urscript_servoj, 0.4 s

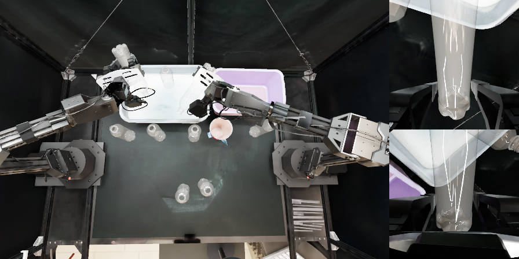R joints -24 7 3 -39 52 -65, 309 -53 226, 62 26 -74, 34 76 55, 50. L joints 31 -10 28 70 56 70, 354 224 259, 87 1 -49, -16 95 -26, 50. Camera -2 0 857, 18 -3 -98, 0 -100 3
servoj([-0.4106, 0.1236, 0.0572, -0.6733, 0.9141, -1.1318]) # right
rq_move(65) # right
servoj([0.5382, -0.1738, 0.4961, 1.2154, 0.9773, 1.2177]) # left
rq_move(64) # left

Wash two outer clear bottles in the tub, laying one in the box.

servoj([-0.3500, 0.4932, -0.3438, -1.0224, 1.3660, -1.2958]) # right
rq_move(161) # right
servoj([0.6401, -0.0935, 0.5995, 1.2414, 0.7945, 1.0720]) # left
rq_move(160) # left
